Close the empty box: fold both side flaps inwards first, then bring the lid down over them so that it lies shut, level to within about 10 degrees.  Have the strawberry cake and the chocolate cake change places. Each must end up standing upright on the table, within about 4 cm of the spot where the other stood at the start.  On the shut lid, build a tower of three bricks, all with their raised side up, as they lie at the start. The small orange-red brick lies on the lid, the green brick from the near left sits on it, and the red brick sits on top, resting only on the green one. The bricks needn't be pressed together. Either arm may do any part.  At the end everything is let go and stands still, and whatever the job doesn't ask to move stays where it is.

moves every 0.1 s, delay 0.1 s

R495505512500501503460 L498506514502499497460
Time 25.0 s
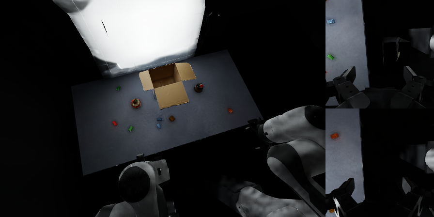C572 R602677271503600498529497404085e634590160 L481675235497600500526501403085e516591122

R490511525500502506460 L495511528505497494460
R485516536500503509460 L494517540506496490460
R487516530499502508460 L495516532504497491460
R485518534498502509460 L495517534503498490460
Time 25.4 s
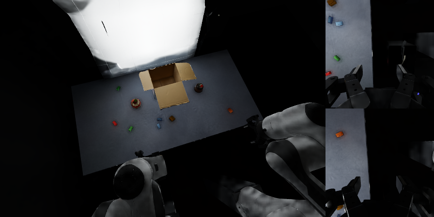C572 R600679276498600500527501404059e634589163 L479678241501600506529505404056e515589126

R483519537498502510460 L496517538504498490460
R480519542499502511460 L496516542506498489460
R479521545498502511463 L495518545506498489469
R479522546498502511472 L494519546506498488479
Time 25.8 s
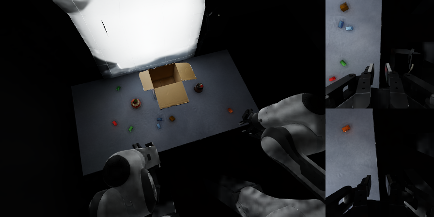C572 R596684286488599501523503403023e631585175 L478682251509599511533508406016e510585136

R479523547498502511481 L494520546505498488489
R479523548498502511490 L493520547505498488500
R479523548499502511500 L493520548505498489500
R479523548499502511500 L493520548506498489500
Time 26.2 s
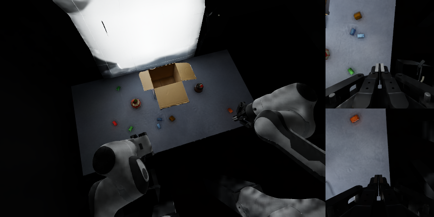C572 R590689300475597500519505402001e628583191 L476687265521596519538510408001e504583150

R479523549499502511500 L492520548506498489499
R479523549499502511499 L492521548506498489499
R480523549499502510499 L491521548505498490499
R480524550499502510499 L491521548505498490499
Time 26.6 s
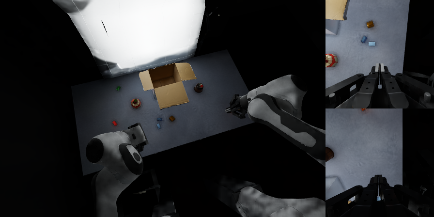C572 R584695312464593501515506401001e623584206 L474692277531591526543511410001e500583164

R480525550499502510499 L491521549506498490499
R480525550499502510499 L491521549506498490499
R481525550499502510499 L491521548506498489499
R481525551499502511499 L491521548505498489499
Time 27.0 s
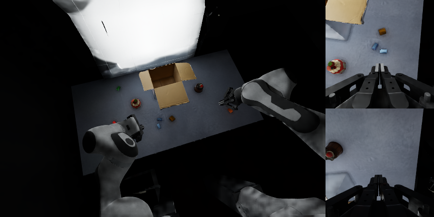C572 R579699323455590501511507401001e619587218 L472697289538587532547512413001e497586177

R482524550499502511499 L492520547505499488499
R482524549498501512499 L491520547505499488499
R482524548497501512499 L490520547505499488499
R481523548497501512499 L490520547505499488499
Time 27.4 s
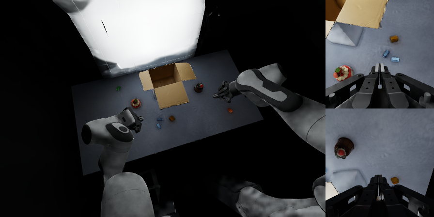C572 R574705336447585503506508401001e615593231 L470702301546580538552511415001e494591190

R479523548497501513499 L491520548506499487499
R478523548498501513499 L492520549506499487499
R478523548498500513499 L492520549506499487499
R479523548498500513499 L492520549506500487499
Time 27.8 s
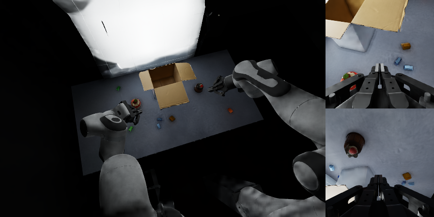C572 R569710349438579504503507400001e613602243 L467707313553573544556509417001e489599201

R479523549497500514499 L492520549506500487499
R479522549498501514499 L492520549507500487499
R479523550498501514499 L492520550507499486499
R479523550498501514499 L492520552507499486499
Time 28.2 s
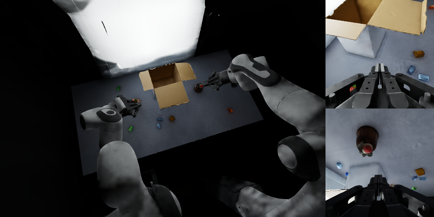C572 R563716362429570504499505400001e613614256 L465712327561563549559506419001e482610212

R479521547498500514499 L492520550507499486499
R480525546497501514499 L493519550506499486499
R481529545496501515499 L495518550506499486499
R482531542496502515499 L497516548505499487499
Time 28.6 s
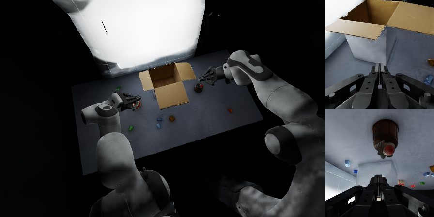C572 R559721372423563504498504400001e614626264 L463717338566554553560504420001e477621219

R477526529496502512499 L505512543504499488499
R474519516497501509499 L512508537503499490499
R472510506498500507499 L515504531502500491499
R472501501498500505499 L517501523502500493499
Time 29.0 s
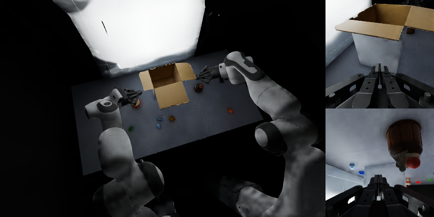C572 R552730379417555503497501400001e614641270 L465722350570546555561502421001e474633225

R476498500498501503499 L515499516501500495499
R481498500 L513498511500500496499
R484500500 L511498508500499497499
R486501500 L511499508
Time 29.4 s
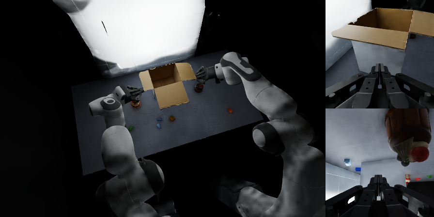C572 R546729378416554502498501400001e613642270 L469721353571543555561501420001e474636226

R487502500 L511500507
R488502500 L511501507
R488502500 L510501507
R491502500 L507501506
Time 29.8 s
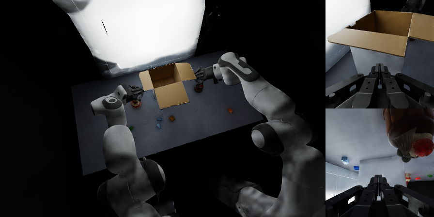C572 R544728378416553502498501400001e612642270 L472721354572542555560501420001e475636226

R493502500 L505501505
R496502501 L503502504
R497502501 L502502503
R497502501 L502502503
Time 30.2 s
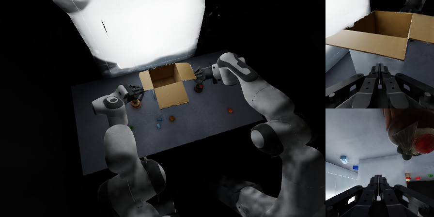C572 R543728377416553502498501400001e611642270 L472721354572543555560501420001e475636227

R497502501 L502501503
R497502500 L502502503
R497503499 L502502502
R498503499 L501502501
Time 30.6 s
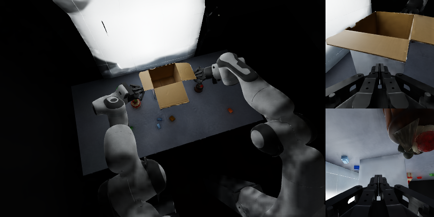C572 R542728378415553503496500400001e611642270 L473721355572542556561500421001e475637227

R500503498
R501502499
hold
hold
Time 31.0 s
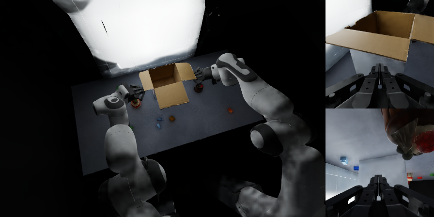C572 R542729378416553503496499400001e611642270 L473721355571542556562500421001e475637227

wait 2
R501484500 L499493500
R501469500 L498488500
R501460500 L498484499
R502451499 L498478498
R504448495 L498474496
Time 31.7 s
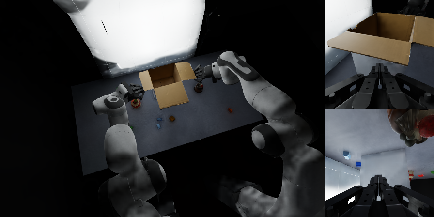C572 R542723379415553505495501400001e611640269 L473719356571542556562500422001e475636227

R505448492 L498471495
R507449489498497499499 L498470493
R504450486498497499499 L499470491
R501451484498497498499 L500470489498502501499
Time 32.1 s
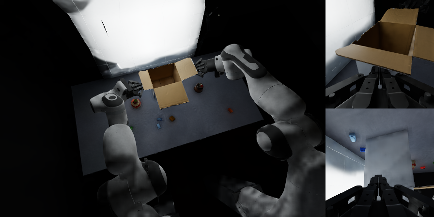C572 R541708381415552507493502400001e611633267 L472712358571541558563501422001e476633226

R493455481497498497499 L503472488496501502499
R485458479497500495499 L507473487494500504499
R474464476497502493499 L513477488492498507499
R468470475497504490499 L517480490491496510499
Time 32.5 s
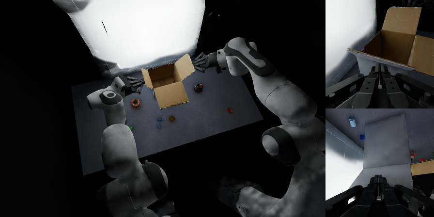C572 R538694380415552507492501400001e610625263 L472703359570542558564500423001e477629224

R463479475497506489499 L522485491490494511499
R462486475498507488499 L524488490489494511499
R463497476498507488499 L524494489488493512499
R465505478498507488499 L522498489488493512499
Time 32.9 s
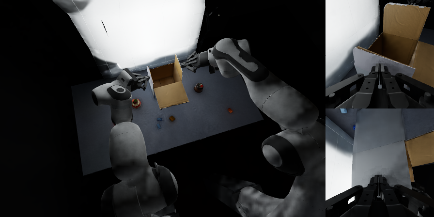C572 R522687374420559512485500401001e603619257 L479698362561553559570500428001e485622223

R469515480497508488499 L521503489488492511499
R473521483497508488499 L520507490487492511499
R478528485498507490499 L518512490489494510499
R482532488498506491499 L516516490490495509499
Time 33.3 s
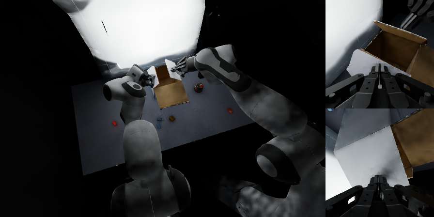C572 R512691369426565516478499402001e597617253 L486698363552563558575500434001e492619223

R488539492499504493499 L511520490493497506499
R493545497499502494499 L508523490494498505499
R498534500500501495499 L501519490496499504499
R501521503500500497499 L497514491496500503499
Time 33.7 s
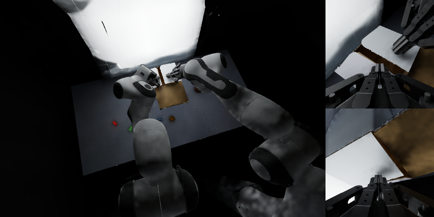C572 R506704365431570518474499404001e592619253 L492703363546568557578500437001e496619223

R506494503 L487491484497501503499
R511472502 L479470477498502502499
R524466500501502498540 L469471470500503500499
R538467497500504497540 L464479463500506498499
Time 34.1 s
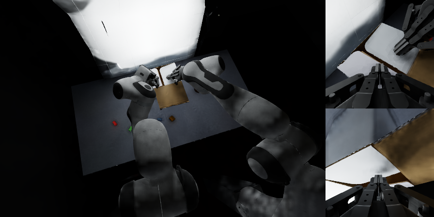C572 R507703366431570519473499404003e592620253 L489701363545568557578501438001e496618223

R548473492498505495540 L461493458501508497499
R555483488497505494540 L464507454502509496499
R556490486496506494540 L469514453503509495499
R551497485496506495540 L482519451505510494499
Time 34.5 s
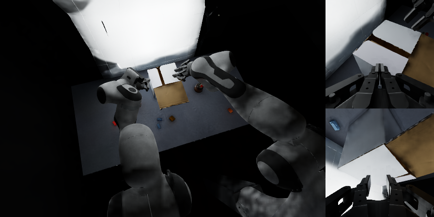C572 R519696368434571523467500406034e596613249 L476698355549566557576499435001e490614219

R546501485496506495540 L493521449506510494499
R541502486497505495539 L500520449506510494499
R541508487497506495530 L509520449506509494499
R544512488497508495522 L516520450507509494499
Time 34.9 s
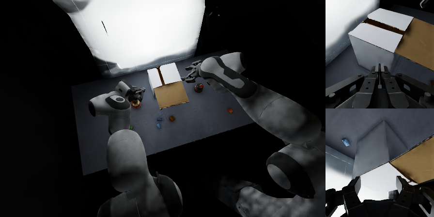C572 R533697366438574526460498409072e600608246 L470708343557561556571497430001e484613216

R546516488497508495513 L520519451507509495499
R545522488498509495505 L527519453508509495499
R542525489498509496500 L531518455508508495499
R538526489498508497500 L533516458508508495499
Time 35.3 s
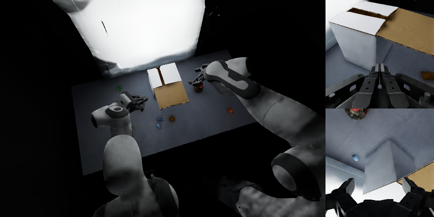C572 R545705365445578530451499413085e602606245 L476717333563555555567498426001e482612215

R536528490499507497500 L534511464507507495499
R535528492499507498500 L533506471506506496499
R533527494500506498500 L531501476506505497499
R524520496500504498500 L523496481505504498499
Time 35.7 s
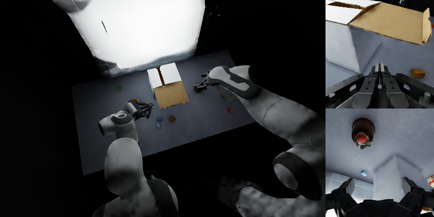C572 R556714363450580533442498418085e603606246 L485723326568550554563498423001e482612214

R520518498501503498500 L520492486505503499499
R515516499501502499500 L517489489504502499499
R513515500501502499500 L516489491503502500499
R512514500 L515490492503502500499
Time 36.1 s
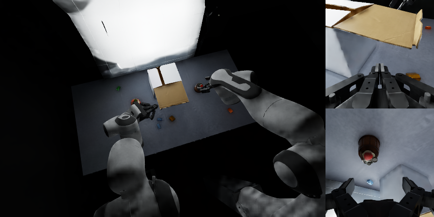C572 R561719362453581535438498421085e604607247 L490723326569548554563498422001e483612214

R510512501501501499500 L513492492503502501499
R509509502 L511493492
R507508502502500499500 L510494491
R506507502 L510495491
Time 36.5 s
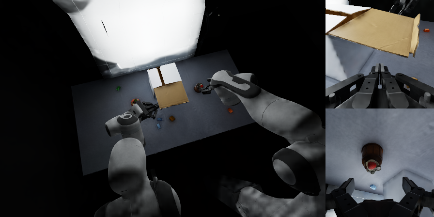C572 R565723362454581536436499423085e604608248 L493722327570546554562498421001e484611214

R506507501502500499500 L510495491
R506507501 L509495491
R504505501 L507495491
R502503502 L505495491
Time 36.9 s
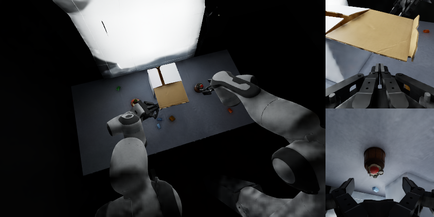C572 R567725362456581538435499424085e604608248 L495722327570546554562498421001e484611214

R501501502 L504495490
R500500502 L503496490
R500500502 L503496491
R500500502 L502497493
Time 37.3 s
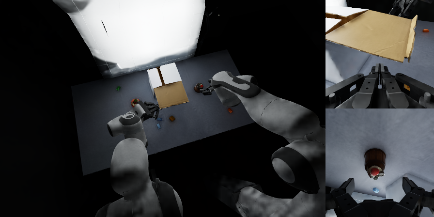C572 R567726362456581538435500424085e604608249 L495721326570547554561499421001e485610213

R501500502 L501498496
R501500502
R500500502
R499500502 L500501502
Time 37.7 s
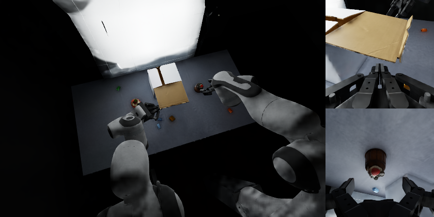C572 R567726362455581538436500423085e605608249 L496720324570547554561500421001e485608212

R498500502 L500501502
R498500502 L500501502
R499500502 L500501502
R500500502 L500501502
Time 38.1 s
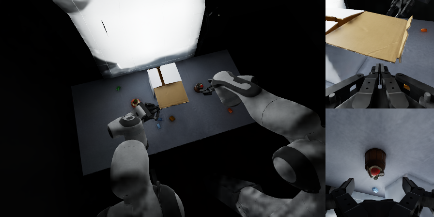C572 R567726362455581538436500423085e605608249 L496720324570547554561500421001e485608212

R500500502 L500501502
L499501502
L499501502
L499501502
L499501502
L499501502
L499501502
L499501502
L499501502
L499501502
L500501502
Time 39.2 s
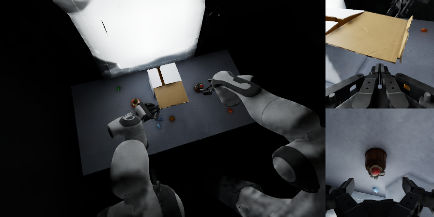C572 R567726362455581538436501423085e605609249 L496720324570547554561501421001e485608212

hold
hold
hold
hold
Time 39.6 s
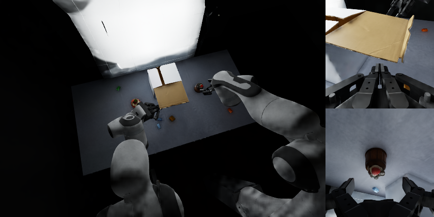C572 R567726363455581538436501423085e605609249 L496721325570547554561501421001e485608212

hold
L501479500
L501458501
L500439503499499500499
L500426503
L499424509496496503499
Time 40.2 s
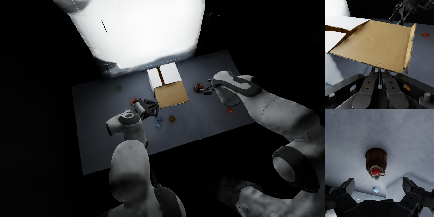C572 R567726363455581538436501423085e605609249 L495709328569546556562501422001e487605209

L498427516494493505499
L498440529492489507499
L499450539491486508499
L500468544491486507499
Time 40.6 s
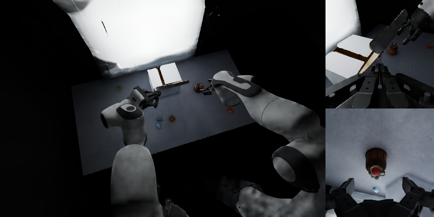C572 R567726363455581538436501423085e605609249 L494688337561552560570501428001e491600204

L500482546491487506499
L498493544492489506499
L494505546492489505499
L492513549492488505499
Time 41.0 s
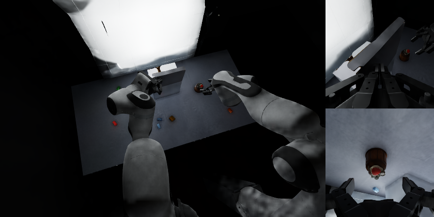C572 R567726363455581538436501423085e605609249 L496682348551559563578500437001e495601206

L492517550492488505499
L492523549492489505499
L492526548492489505499
L490532544494490505499
